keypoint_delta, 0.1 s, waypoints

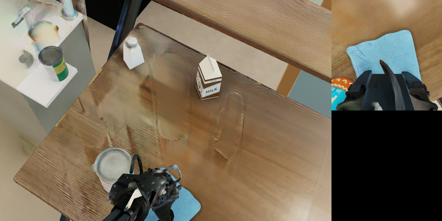R -17 745 186, 3 100 5, 45 3 -89, 49. Camera 765, 0 89 46, 100 0 0

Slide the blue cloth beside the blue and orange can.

R500491504497502492497499491
